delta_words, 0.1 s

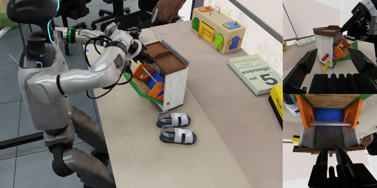R 34 556 810, 60 73 34, -48 -1 88, 18. L -51 585 933, 85 -2 -53, -53 0 -85, 79. Camera 767, 0 67 75, 100 0 0

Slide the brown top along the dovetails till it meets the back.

R right 5 up 5 away 3 tipright 1 close 1 L right 0 tipaway 0 open 1
